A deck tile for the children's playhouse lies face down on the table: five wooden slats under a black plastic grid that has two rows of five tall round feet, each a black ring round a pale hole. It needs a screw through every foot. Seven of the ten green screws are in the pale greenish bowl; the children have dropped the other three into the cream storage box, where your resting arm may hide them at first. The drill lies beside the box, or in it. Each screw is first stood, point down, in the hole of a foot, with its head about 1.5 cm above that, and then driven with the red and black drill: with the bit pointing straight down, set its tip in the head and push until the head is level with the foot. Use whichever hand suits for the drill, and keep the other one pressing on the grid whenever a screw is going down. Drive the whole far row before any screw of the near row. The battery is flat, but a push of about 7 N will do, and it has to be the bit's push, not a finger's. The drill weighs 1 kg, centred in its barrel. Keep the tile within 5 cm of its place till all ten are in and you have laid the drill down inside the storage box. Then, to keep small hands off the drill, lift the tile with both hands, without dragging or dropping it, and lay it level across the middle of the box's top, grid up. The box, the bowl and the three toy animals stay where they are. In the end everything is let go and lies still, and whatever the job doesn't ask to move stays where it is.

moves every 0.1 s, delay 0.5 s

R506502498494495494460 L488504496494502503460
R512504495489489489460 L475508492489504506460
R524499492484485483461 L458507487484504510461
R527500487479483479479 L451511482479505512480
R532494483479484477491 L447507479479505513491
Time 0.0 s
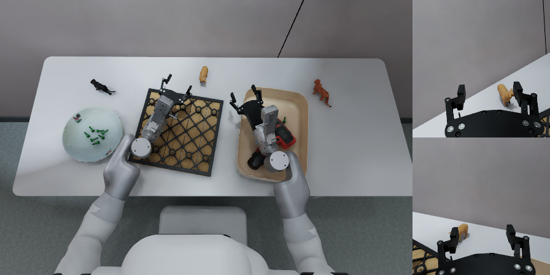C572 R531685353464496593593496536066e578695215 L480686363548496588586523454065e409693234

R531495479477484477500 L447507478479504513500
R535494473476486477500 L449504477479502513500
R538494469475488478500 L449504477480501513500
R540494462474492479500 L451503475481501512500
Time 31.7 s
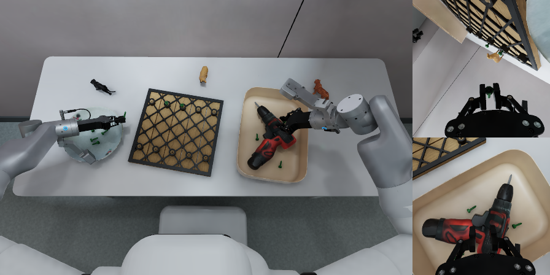C572 R561687324461587530560500580021e618646233 L434696335589529535456573552011e370633247

L539504505489484472500
L539504507488484472500
L540504507487484471500e520538514
L539505507487484471500e524542513
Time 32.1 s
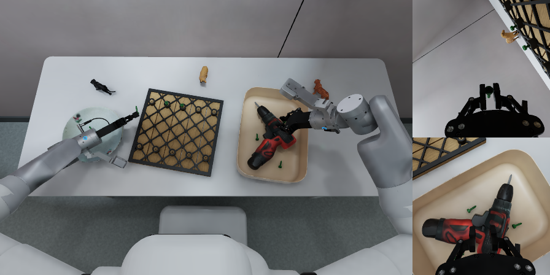C572 R561687324461587530560500580021e618646233 L446693339581498558480593530011e371639248

L537506508487484470500
L537506508486485470500
L537506508486485470500
L534506508486486470500
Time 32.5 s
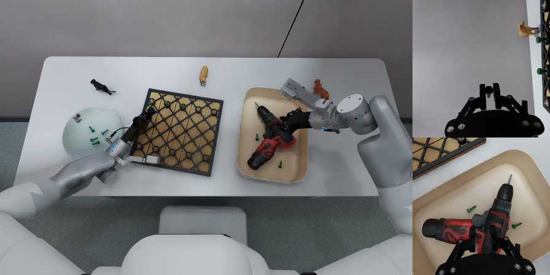C572 R561687324461587530560500580021e618646233 L461694344555481582518598510011e379653254

L532507509486486470500
L527508510485485471500e547543491
L527508509485486471500e550542486
L523512508483485470500
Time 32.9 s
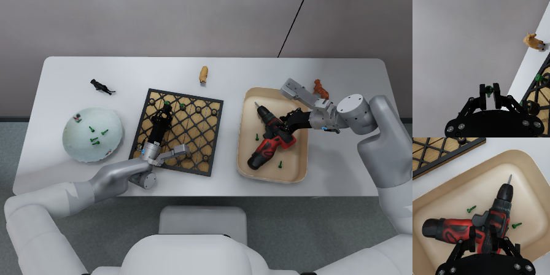C572 R561687324461587530560500580021e618646233 L472697347529483594551586500011e391667257

L522512508483485470500
L521509508484486470500
L518509507485486470500e555519484
L514513505486487474500e550515482
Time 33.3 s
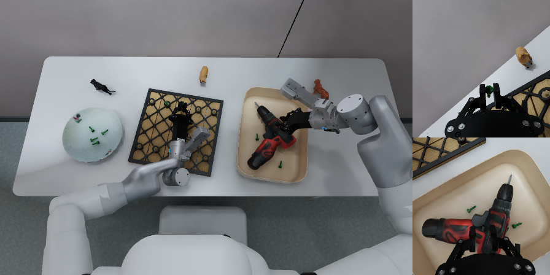C572 R561687324461587530560500580021e618646233 L484700351505499600582557497011e409682257

L512523502486489477500
L506515501492493487500
L500504501498497496500
L498501501
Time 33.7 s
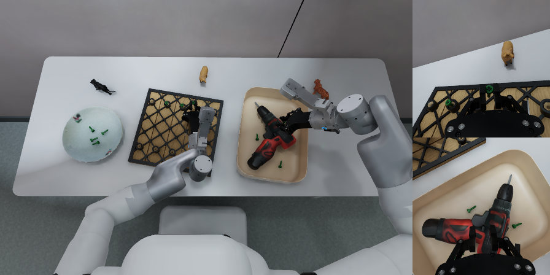C572 R561687324461587530560500580021e618646233 L492704354490524596598519506011e428691253

L498501501
L498501501
L498501501
hold
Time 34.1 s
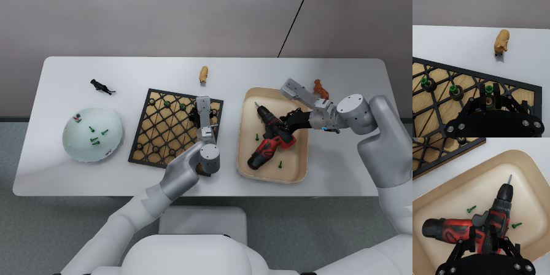C572 R561687324461587530560500580021e618646233 L495709354487539591599500514011e439694249

hold
hold
hold
L500505500
L499508500
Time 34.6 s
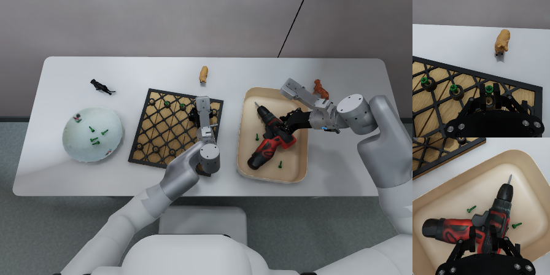C572 R561687324461587530560500580021e618646233 L495710354487539591599500515011e439694248

L500510499
L500508498
L501508498
L501508499
L501509499
L501506499
L501503499
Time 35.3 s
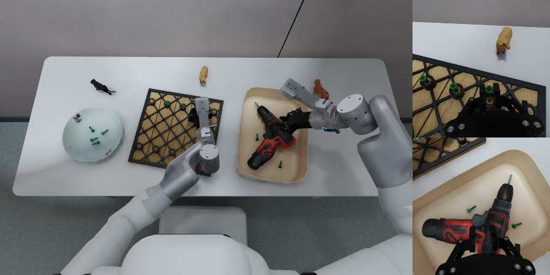C572 R561687324461587530560500580021e618646233 L494712354486539591599499515011e439694248

L501502499
L501502499
hold
L500501499500500500514
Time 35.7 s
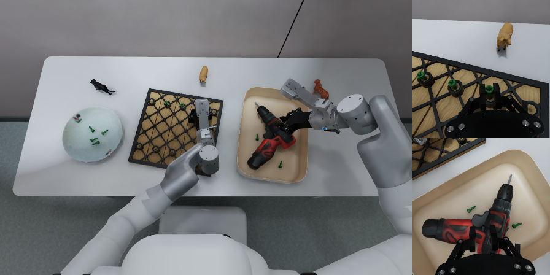C572 R561687324461587530560500580021e618646233 L494714354486539591599499515011e439694248

L500501500500500500509
L500500500500500500505
hold
hold
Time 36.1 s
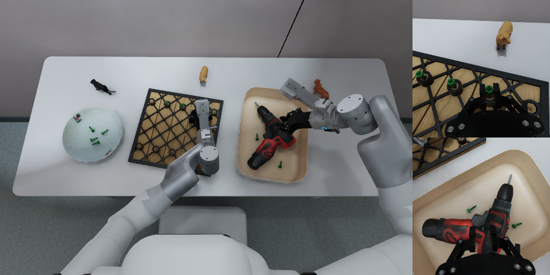C572 R561687324461587530560500580021e618646233 L494715354487539591599500515011e439694248

hold
hold
hold
hold
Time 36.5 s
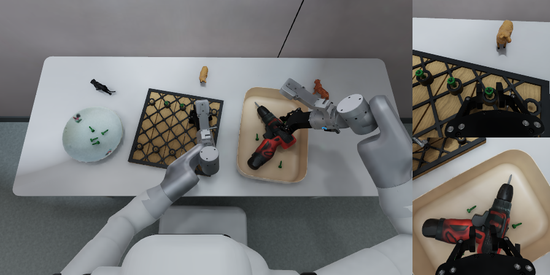C572 R561687324461587530560500580021e618646233 L494715353486539591599500515020e438694247

hold
L501491496
L502483492
L497481492506507510500
L491482494511513521500
L482487496514515528500
L480487497516517529500e450493496
L476490497516517530500e446488496
L473493496515516530500
L471493497515517531500
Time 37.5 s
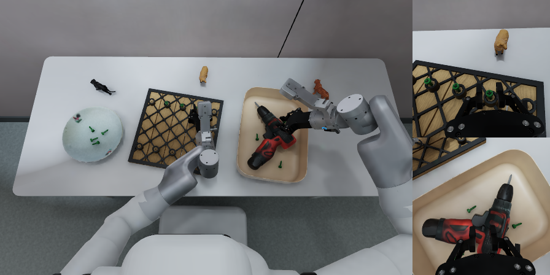C572 R561687324461587530560500580021e618646233 L493708351490529595599514506020e431693247

L470492497515517530500
L468494496515517530500
L467495495514517530500
L464497495514518531500
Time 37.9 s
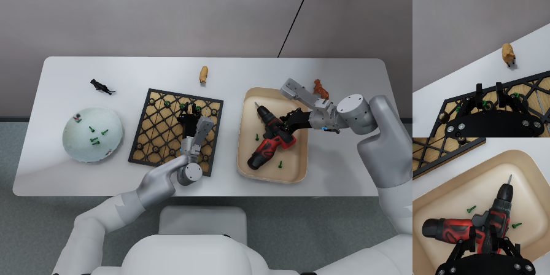C572 R561687324461587530560500580021e618646233 L485703350508504600584553491020e411688248

L464497495513518531500
L459500496512517531500
L458500496512518530500
L456502496511518531500
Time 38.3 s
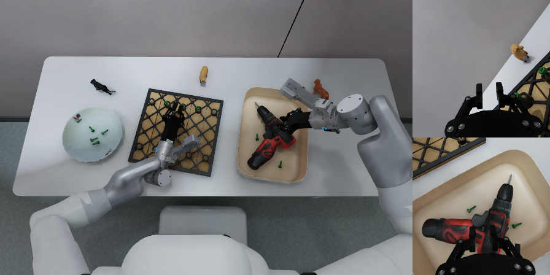C572 R561687324461587530560500580021e618646233 L474700348535490593551585490020e390673249

L455503496510517532500
L455504496509518531500
L455505496508518531500
L454507496507517531500
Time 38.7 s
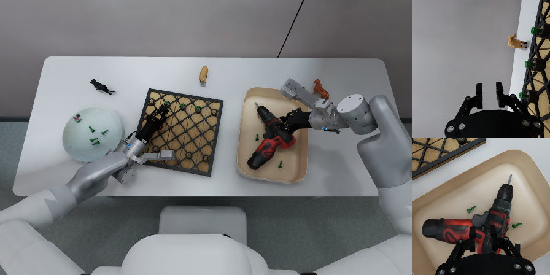C572 R561687324461587530560500580021e618646233 L460700344568496573504600502020e376655246

L455507496506517531500
L456507496505518532500
L457506497504518532500
L459505497503517531500
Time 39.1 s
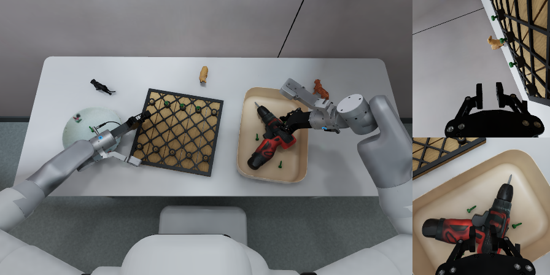C572 R561687324461587530560500580021e618646233 L447703340582519554467593518020e371645244

L461505497502517531500
L464505496501517532500
L465505497501517532500
L471505495500518531500
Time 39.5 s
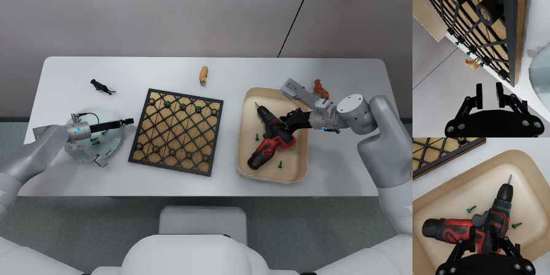C572 R561687324461587530560500580021e618646233 L429709336577555533437567538020e370639244

L474506494499519531500
L481509495499518527500
L486513497499516524500
L495508498499509513500
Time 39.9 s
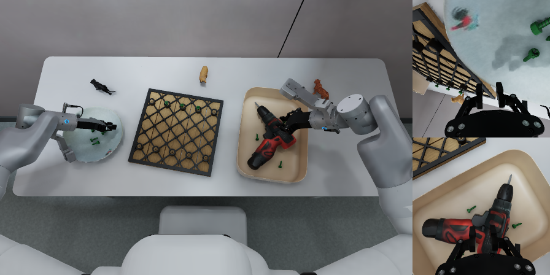C572 R561687324461587530560500580021e618646233 L411713333549585518424532557020e370634248

L503502499499503503500
hold
hold
hold
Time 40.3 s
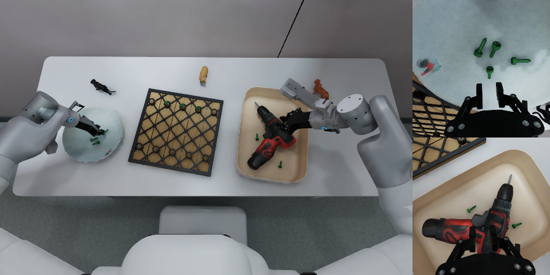C572 R561687324461587530560500580021e618646233 L400718331513599510434501575020e372630252

hold
L501506500
L501510501
L500511501
L499509501
L499506501e502491504
L500506501e502489505
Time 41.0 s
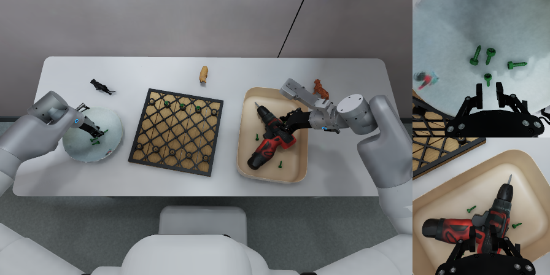C572 R561687324461587530560500580021e618646233 L401720331510599509436500577020e374630254

L497504503
L498505502
L498506501
L498505500500499500495
